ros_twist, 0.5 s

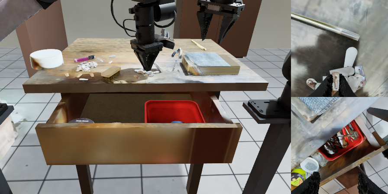R 142 -219 146, 5 6 -100, -66 -75 -8, 45. L 243 -53 20, 5 -8 -100, -88 -48 0, 10. Camera -409 1 279, 87 -7 -50, -6 -100 2

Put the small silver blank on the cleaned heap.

right_twist: {linear: {x: 0.000, y: 0.000, z: 0.000}, angular: {x: 0.00, y: 0.00, z: 0.00}}
right_gripper: {position: 0.046}
left_twist: {linear: {x: 0.001, y: -0.001, z: 0.008}, angular: {x: 0.00, y: 0.00, z: 0.00}}
left_gripper: {position: 0.021}
